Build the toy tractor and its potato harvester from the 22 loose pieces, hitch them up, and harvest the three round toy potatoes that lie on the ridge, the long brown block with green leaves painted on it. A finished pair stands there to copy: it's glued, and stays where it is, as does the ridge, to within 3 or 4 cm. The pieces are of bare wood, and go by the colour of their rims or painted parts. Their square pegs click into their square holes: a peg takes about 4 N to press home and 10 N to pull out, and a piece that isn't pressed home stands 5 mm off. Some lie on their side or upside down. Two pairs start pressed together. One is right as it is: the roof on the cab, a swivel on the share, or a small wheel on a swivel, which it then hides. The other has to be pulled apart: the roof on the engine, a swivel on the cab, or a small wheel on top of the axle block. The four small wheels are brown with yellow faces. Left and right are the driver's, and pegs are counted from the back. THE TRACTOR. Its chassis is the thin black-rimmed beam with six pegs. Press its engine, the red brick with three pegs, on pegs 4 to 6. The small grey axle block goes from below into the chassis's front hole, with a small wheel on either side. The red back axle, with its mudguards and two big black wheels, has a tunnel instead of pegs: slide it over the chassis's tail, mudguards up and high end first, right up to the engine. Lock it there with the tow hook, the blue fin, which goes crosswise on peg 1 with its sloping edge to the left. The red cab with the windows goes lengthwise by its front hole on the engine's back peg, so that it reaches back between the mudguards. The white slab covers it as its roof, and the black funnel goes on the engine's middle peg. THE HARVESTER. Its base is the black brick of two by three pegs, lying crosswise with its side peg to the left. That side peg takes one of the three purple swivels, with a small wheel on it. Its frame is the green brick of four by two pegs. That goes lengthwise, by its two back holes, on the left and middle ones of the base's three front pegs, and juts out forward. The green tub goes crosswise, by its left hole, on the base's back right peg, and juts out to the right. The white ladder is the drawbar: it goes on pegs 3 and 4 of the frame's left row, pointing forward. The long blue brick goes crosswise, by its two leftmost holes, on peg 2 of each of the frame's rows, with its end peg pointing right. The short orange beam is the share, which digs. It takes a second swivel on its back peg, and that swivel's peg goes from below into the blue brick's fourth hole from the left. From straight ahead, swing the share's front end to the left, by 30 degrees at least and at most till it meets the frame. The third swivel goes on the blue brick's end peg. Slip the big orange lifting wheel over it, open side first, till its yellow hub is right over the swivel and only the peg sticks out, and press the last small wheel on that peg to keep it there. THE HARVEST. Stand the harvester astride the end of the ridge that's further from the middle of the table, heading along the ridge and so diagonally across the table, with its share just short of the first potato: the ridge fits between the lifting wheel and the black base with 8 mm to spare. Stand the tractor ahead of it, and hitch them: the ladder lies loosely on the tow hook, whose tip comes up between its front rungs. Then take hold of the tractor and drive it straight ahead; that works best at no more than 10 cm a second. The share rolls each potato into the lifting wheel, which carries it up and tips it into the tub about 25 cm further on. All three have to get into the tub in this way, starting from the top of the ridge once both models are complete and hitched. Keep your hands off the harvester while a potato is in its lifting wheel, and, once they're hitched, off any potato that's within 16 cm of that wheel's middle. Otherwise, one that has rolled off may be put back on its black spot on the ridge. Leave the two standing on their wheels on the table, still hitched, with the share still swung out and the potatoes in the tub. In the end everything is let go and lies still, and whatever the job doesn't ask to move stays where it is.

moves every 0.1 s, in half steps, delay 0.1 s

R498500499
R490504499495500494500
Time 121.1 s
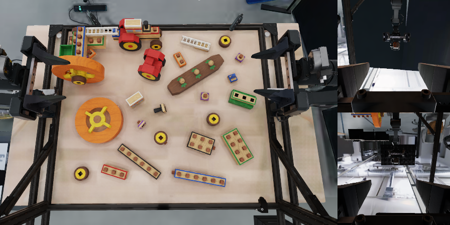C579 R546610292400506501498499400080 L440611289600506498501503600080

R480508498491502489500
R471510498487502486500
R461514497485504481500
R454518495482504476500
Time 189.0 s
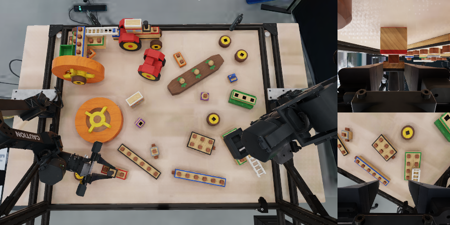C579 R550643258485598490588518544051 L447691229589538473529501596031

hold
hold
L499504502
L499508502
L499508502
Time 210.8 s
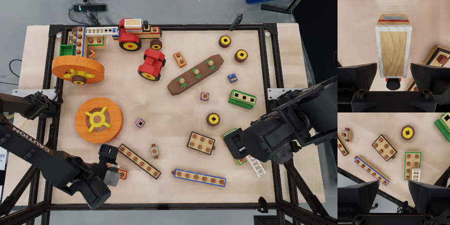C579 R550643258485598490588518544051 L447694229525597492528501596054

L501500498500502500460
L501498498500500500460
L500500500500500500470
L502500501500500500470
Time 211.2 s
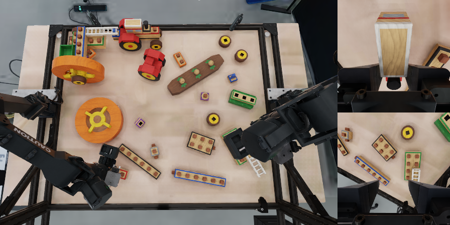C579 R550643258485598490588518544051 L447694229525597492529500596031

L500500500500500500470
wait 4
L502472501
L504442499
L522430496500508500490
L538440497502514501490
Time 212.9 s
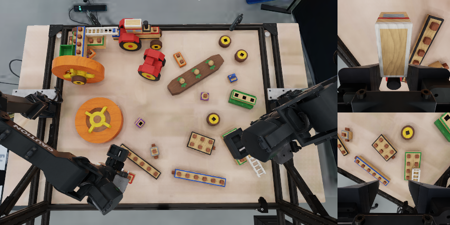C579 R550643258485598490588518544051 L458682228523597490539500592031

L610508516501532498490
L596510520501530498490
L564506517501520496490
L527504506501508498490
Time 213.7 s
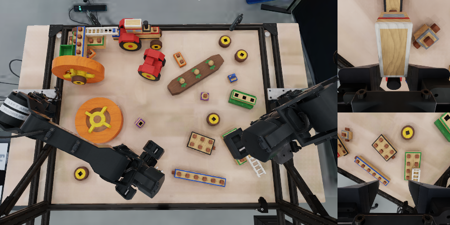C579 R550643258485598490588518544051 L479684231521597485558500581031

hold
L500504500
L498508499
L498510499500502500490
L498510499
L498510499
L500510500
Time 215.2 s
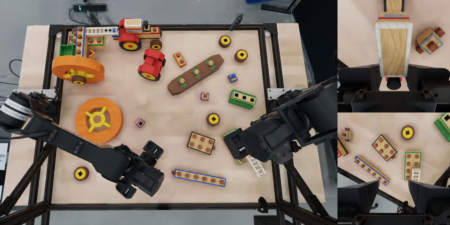C579 R550643258485598490588518544051 L479688231520597485558500581031

L499504502
L499508502
L498508501501502502490
L498508501
L498508499
L496512501
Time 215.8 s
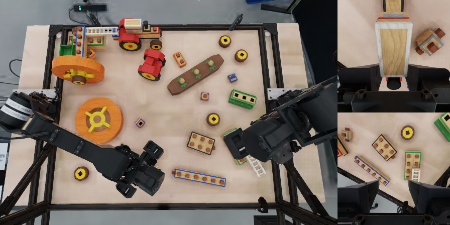C579 R550643258485598490588518544051 L479689231520597485559501581031

L496514501
L497516503501498502490
L495516503
L495518503503500505490
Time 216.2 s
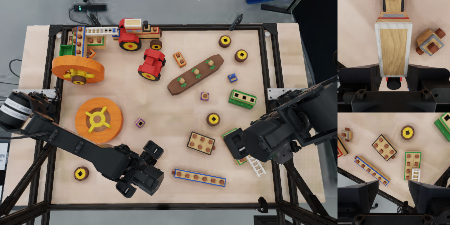C579 R550643258485598490588518544051 L479689231521597484559500581031

L493520502503500505490
L495518503
L495514503
L497514503
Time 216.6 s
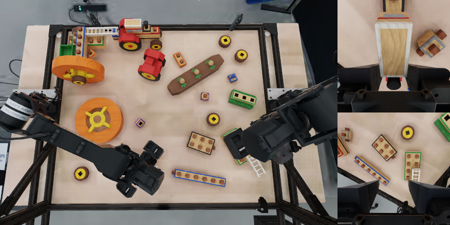C579 R550643258485598490588518544051 L478690231520597484559501581031

L495512503
L495514503
L495514503
L495514503
L495512503
L495512503
L500500500500500500490
L503486497499500498490
L502490499
hold
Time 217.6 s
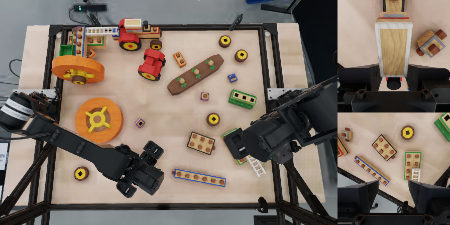C579 R550643258485598490588518544051 L479690231520597484559501581031

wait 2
L500502500
L500506500
L500504500500500500521
L500502500500500500521
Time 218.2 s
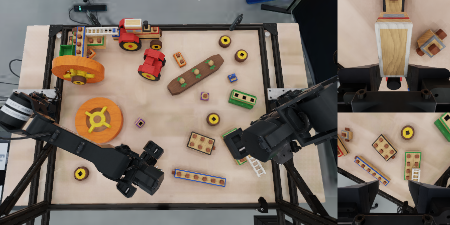C579 R550643258485598490588518544051 L479690231520597484559501581031

L500502500500500500518
hold
hold
L498504501
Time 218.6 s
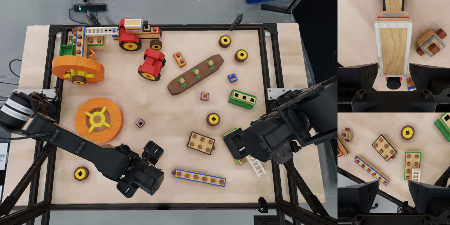C579 R550643258485598490588518544051 L479690231521597484559501581050

hold
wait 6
L502508499505500506505
L506512495507500510505
L506510495507500510500
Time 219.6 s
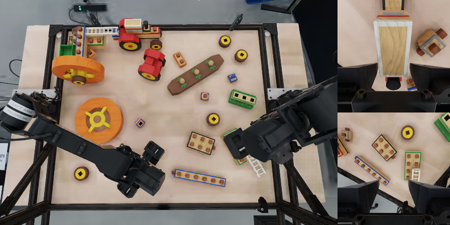C579 R550643258485598490588518544051 L479691231519597486559501581052

L503510497506500508500
L505510497506500508500
L505510497506500508500
L502508499504498507500
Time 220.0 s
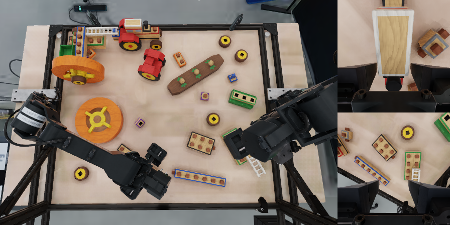C579 R550643258485598490588518544051 L480693230512599490559501581054

L502508499505498506500
L503506497505500506500
L503508497507500506500
L505508497507500506500
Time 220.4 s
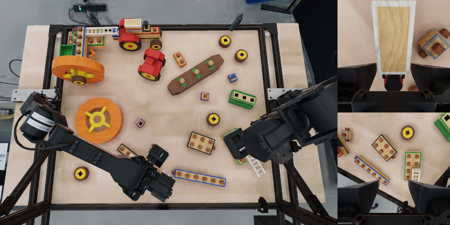C579 R550643258485598490588518544051 L480694230508599494559500581054

L502506499505500506500
L502506499503500505500
L503508497504500507500
L505508497504500507500
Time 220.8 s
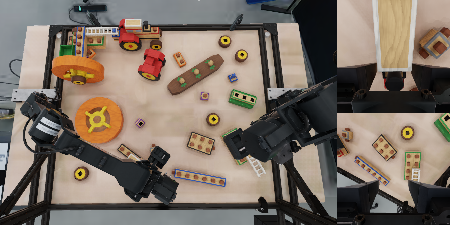C579 R550643258485598490588518544051 L481696229504600497559500581054

L503506497505500506500
L501506498505500506500
L502502499501500502460
L500502500500500500460
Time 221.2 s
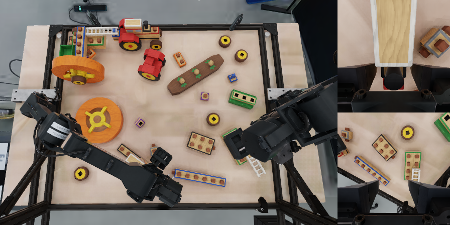C579 R550643258485598490588518544051 L482697229500600500559500581048

L498500499500500500460
L500500500500500500469
L501498498500500500469
L500500500500500500469
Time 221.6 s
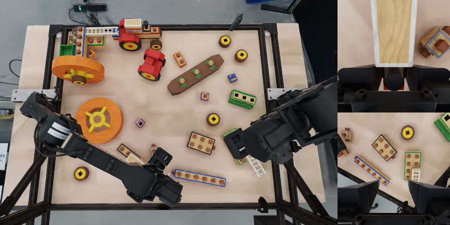C579 R550643258485598490588518544051 L482697229500600500559500581031

hold
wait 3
L498474499
L498448501500498500490
L501432511499486498490
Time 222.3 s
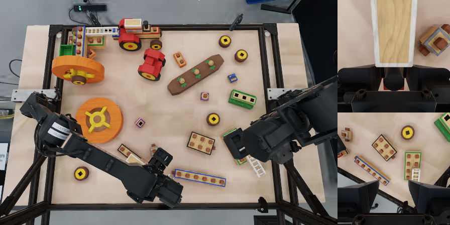C579 R550643258485598490588518544051 L482695229500600500559500581031

L501430519497474495490
L502442521495472494490
L500450521495474494490
L500476513499486498490
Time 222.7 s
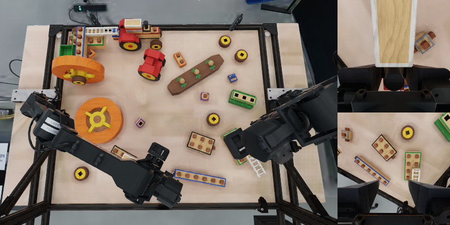C579 R550643258485598490588518544051 L482682232503600498546500589031

L501492502
hold
hold
hold
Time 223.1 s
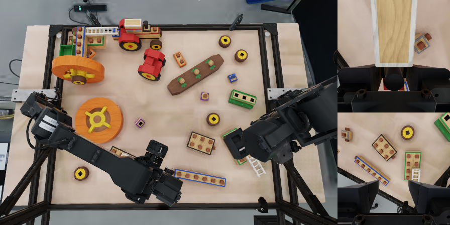C579 R550643258485598490588518544051 L482680233503600498542500591031

L501500504498494499490
L500502515498480501490
L498506529499464504490
L499510539499448504490
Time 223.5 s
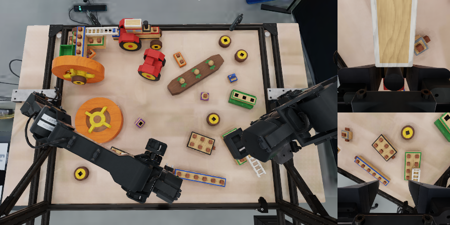C579 R550643258485598490588518544051 L482681236503600499530500595031

L498510543499440504490
L495512544497438503490
L494510542497442503490
L494510534499454504490
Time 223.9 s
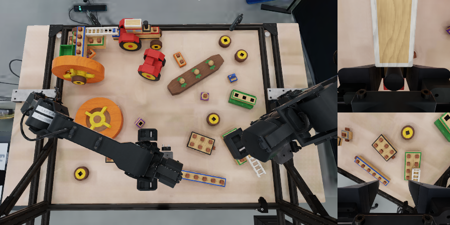C579 R550643258485598490588518544051 L481683243501600499494501600031

L496506520499470502490
L498502508500488500490
hold
hold
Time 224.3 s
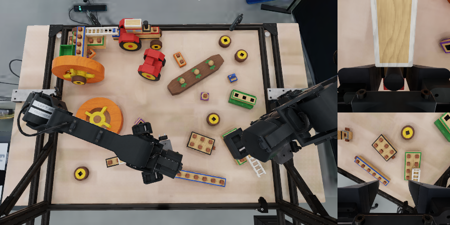C579 R550643258485598490588518544051 L480684247500600500476500597031

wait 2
L500502500
L501508498
L501510498
L500510500502502501490
L501508498
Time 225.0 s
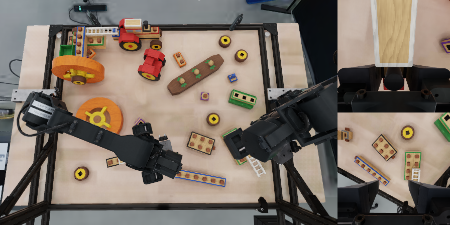C579 R550643258485598490588518544051 L481685247501600500476500597031

L500510500
L500512500
L500510500
L500506500
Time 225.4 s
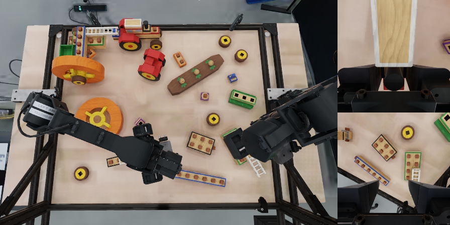C579 R550643258485598490588518544051 L480686247501600500477500597031

L499504502
L499504502
hold
hold
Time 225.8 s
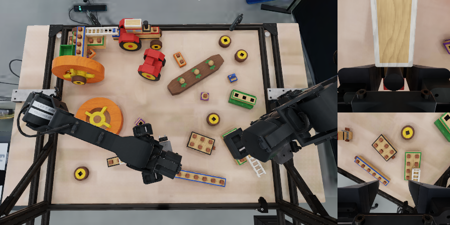C579 R550643258485598490588518544051 L480687247501600500477500597031

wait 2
L500496500
L500490500
L502494501
L504500501
L501504498
L499506496
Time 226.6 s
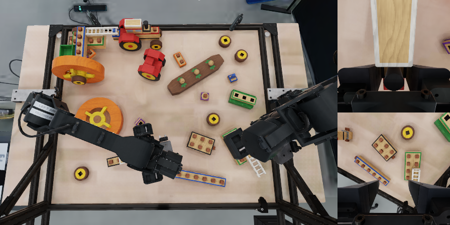C579 R550643258485598490588518544051 L481687247500600500477500597031

L499502498
L496502501
L497502503
L499500504
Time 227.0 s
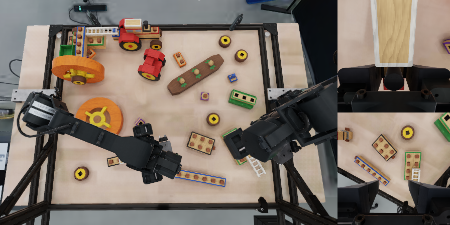C579 R550643258485598490588518544051 L480687247501600501478499597031

L501498504
L503498503
L506496502
L506496500
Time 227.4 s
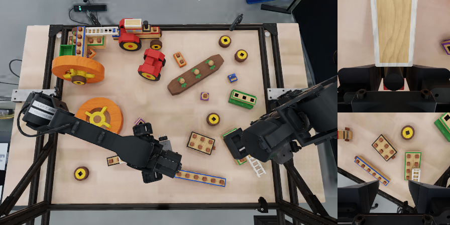C579 R550643258485598490588518544051 L480687248500600501477499597031

L506498495
L502498492
L500496494
L497496495
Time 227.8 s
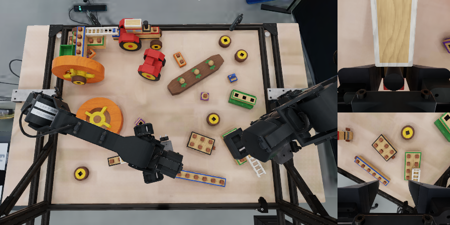C579 R550643258485598490588518544051 L481687247500600501478499597031

L500498500
L499498504
hold
L502496501
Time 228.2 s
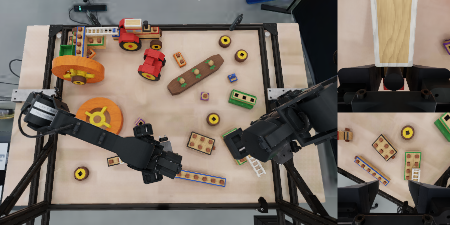C579 R550643258485598490588518544051 L480688247500600501478499597031

hold
L502496501
hold
hold
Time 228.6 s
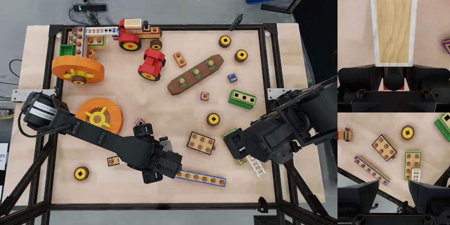C579 R550643258485598490588518544051 L481687247500600501478499597031

L500502500499500502490
L500508500
L500508500
L500508500
L500510500
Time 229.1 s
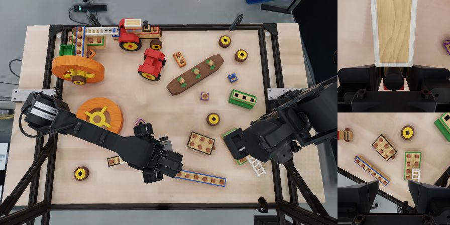C579 R550643258485598490588518544051 L481688247500600501477499597031

L500508500
L498510499
L498512499
L498510499
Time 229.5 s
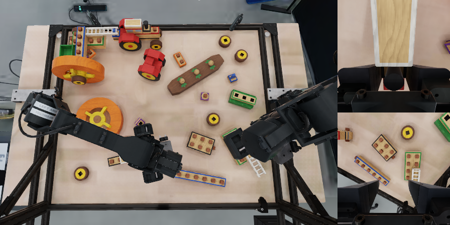C579 R550643258485598490588518544051 L481689247500600500477500597031

L499506502
L499506502
L498506499
L498506499
L498506499
L499506502
L499506502
L500506500
L500498500
L500490500501500498490
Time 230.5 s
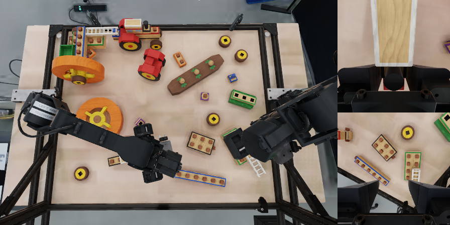C579 R550643258485598490588518544051 L481689247500600500477500597031

L502492499
hold
hold
hold
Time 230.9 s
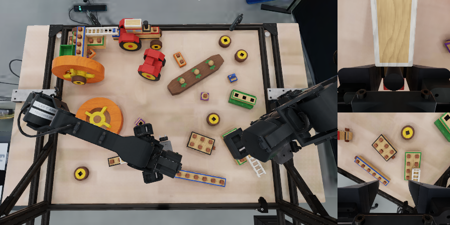C579 R550643258485598490588518544051 L481689247501600500477500597031

hold
L497468503498506499490
L496434505499510498490
L492426506498524491490
L489436509498534487490
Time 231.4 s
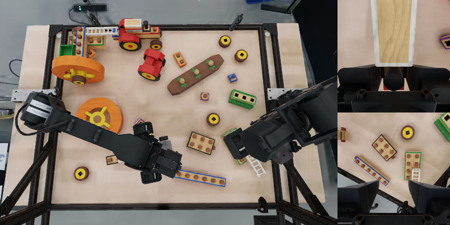C579 R550643258485598490588518544051 L480681248502600500483501598031

L486448511500540485490
L486450511500540485490
L483454514503540484490
L483456514503540484490
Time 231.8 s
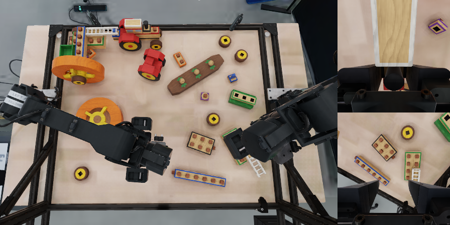C579 R550643258485598490588518544051 L478670250511599496509503600031

L481460513505540485490
L481462513505538485490
L479462515505538483490
L479462515507538483490
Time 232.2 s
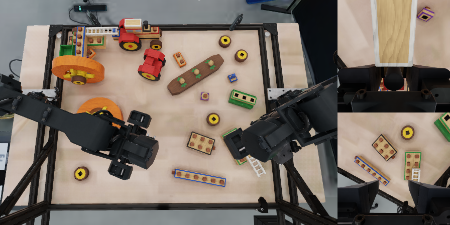C579 R550643258485598490588518544051 L474662252520598493536499593031

L479462515507538483490
L477466516509538484490
L475468515509536482490
L475470515511536482490
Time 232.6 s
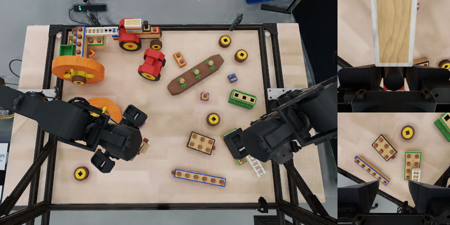C579 R550643258485598490588518544051 L470655255529595490559490580031

L475472515511536482490
L475472515512536481490
L473474515514536481490
L473474515514536481490
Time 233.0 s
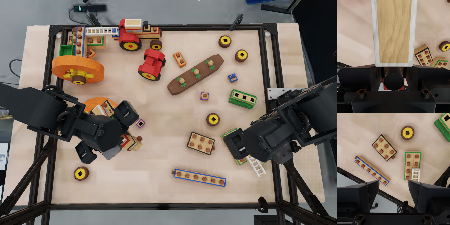C579 R550643258485598490588518544051 L465649258538592488575477562031

L472478517516534482490
L472478517516534480490
L480486511510524486490
L490492505507514492490
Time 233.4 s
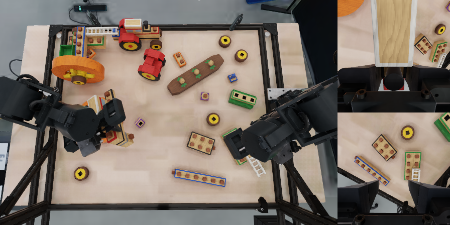C579 R550643258485598490588518544051 L459645261547587486583462540031

L494496505506508495490
L494494505504508495490
L493494504504508495490
L493496502504508495490
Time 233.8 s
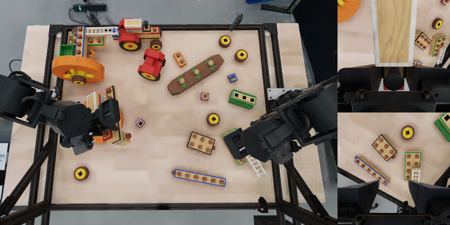C579 R550643258485598490588518544051 L458643262549586486584457533031

L495498503504506495490
L498498501
hold
hold
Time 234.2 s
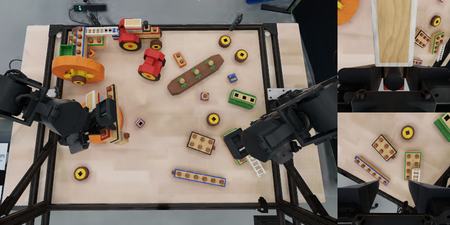C579 R550643258485598490588518544051 L457643263551585485584455530031

hold
R493510502501506498500
R476542510500522494500
R458584521501542490500
R449620537502560486500
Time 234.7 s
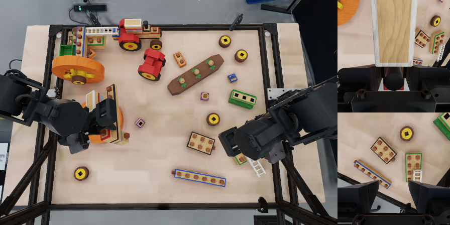C579 R547648259486599491592516536051 L457643263551585485584455530031

R455642554503570484500
R470652566503574484500
R489650572503572484500
R507636569502566486500
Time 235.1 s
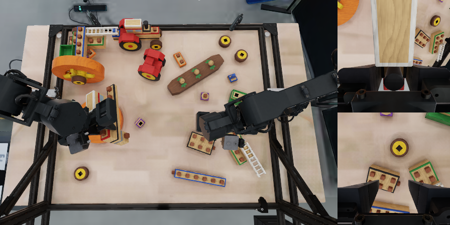C579 R540676270494600498599505489051 L457643263551585485584455529031

R517604555501552488500
R515562534502532494500
R508526515501514498500
R501506502
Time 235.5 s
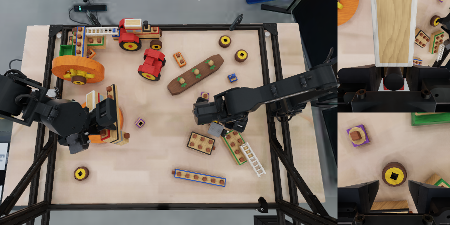C579 R543694280500600500591500459051 L457643263551585485584455529031

R500500500
hold
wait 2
R502506501501500498523
R500510500500500500523
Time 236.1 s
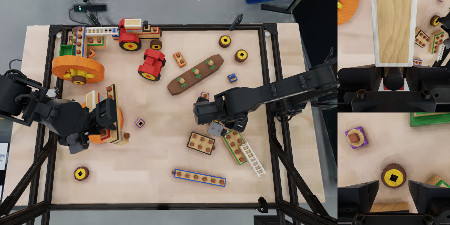C579 R543694280500600500591500458055 L457643263551585485584455529031

R499512502500500500515
R499512502
R500510500
R500510500
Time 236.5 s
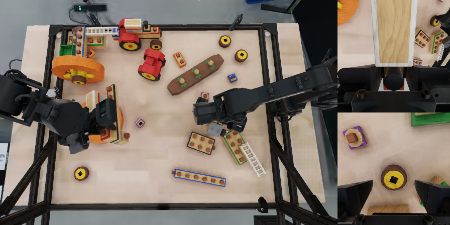C579 R543696280501600500591500458074 L457643263551585485584455529031

R500510500
R502512501
R500510500
R500510500
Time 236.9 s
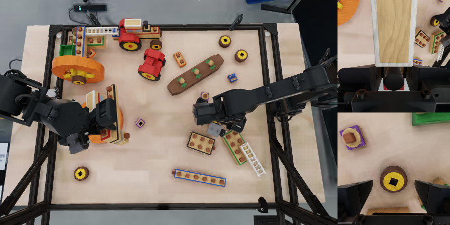C579 R543698280501600500591500458074 L457643263551585485584455529031

R500510500
R502510501
R500510500
R500510500
